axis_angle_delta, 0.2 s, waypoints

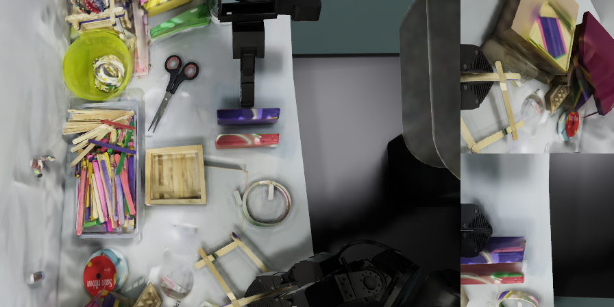R 172 -125 18, -2 54 -84, -2 84 54, 0. L 160 245 43, 67 23 -70, 33 -95 0, 11. Camera 205 163 946, 0 -19 -98, -100 0 0

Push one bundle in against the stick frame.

right rotation: 0.59 0.75 0.31 0.1
left position: -0.1 -0.2 1.3; rotation: -0.81 0.29 -0.51 0.3; gripper: 0.0
